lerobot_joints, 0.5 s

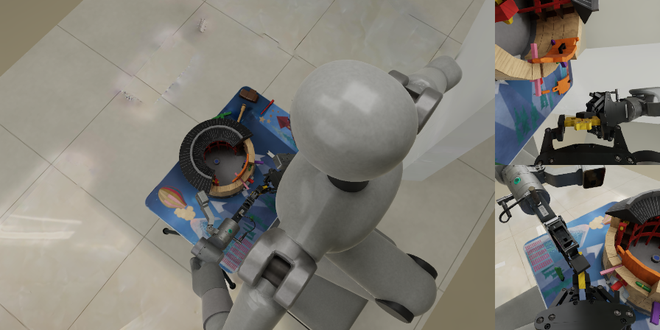R joints -9 48 -65 -100 20 -11 1, 177 0 140, 36 81 -46, 89 -44 -8, 7. L joints 5 41 48 -82 -75 35 -39, 187 27 143, 5 -96 -29, -6 -29 95, 50. Camera 14 285 1431, 19 -23 -95, -78 -63 0
{"right_j1.pos": -8.6, "right_j2.pos": 48.3, "right_j3.pos": -64.7, "right_j4.pos": -99.7, "right_j5.pos": 19.6, "right_j6.pos": -11.2, "right_j7.pos": 0.9, "right_grip.pos": 10, "left_j1.pos": 4.9, "left_j2.pos": 40.8, "left_j3.pos": 47.7, "left_j4.pos": -81.9, "left_j5.pos": -75.5, "left_j6.pos": 35.1, "left_j7.pos": -39.2, "left_grip.pos": 70}

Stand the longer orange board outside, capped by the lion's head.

{"right_j1.pos": -8.6, "right_j2.pos": 48.3, "right_j3.pos": -64.7, "right_j4.pos": -99.7, "right_j5.pos": 19.5, "right_j6.pos": -11.2, "right_j7.pos": 0.9, "right_grip.pos": 30, "left_j1.pos": 4.9, "left_j2.pos": 40.7, "left_j3.pos": 47.7, "left_j4.pos": -81.9, "left_j5.pos": -75.5, "left_j6.pos": 35.1, "left_j7.pos": -39.1, "left_grip.pos": 11}
